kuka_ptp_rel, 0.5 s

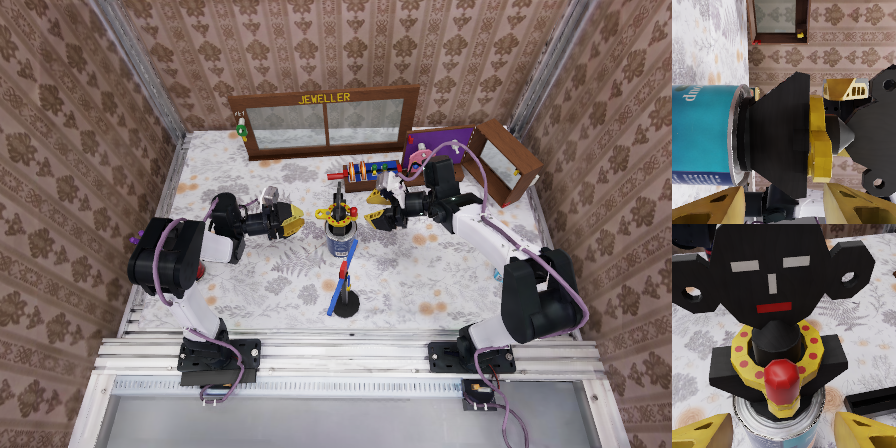R joints 16 84 55 -14 -56 -37, 303 -66 204, 14 91 -38, 99 -16 -1, 43. L joints -9 101 31 61 72 -82, 314 112 148, 20 -98 -5, 3 -4 100, 33. Camera -172 -22 947, 50 4 -86, 2 -100 -4

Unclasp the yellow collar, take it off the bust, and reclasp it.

R: PTP_REL {A1 -0.07, A2 0.09, A3 0.07, A4 0.07, A5 0.16, A6 -0.15}
R: GRIP(44.3)
L: PTP_REL {A1 0.29, A2 -0.06, A3 -0.19, A4 0.59, A5 0.11, A6 -0.48}
L: GRIP(31.8)
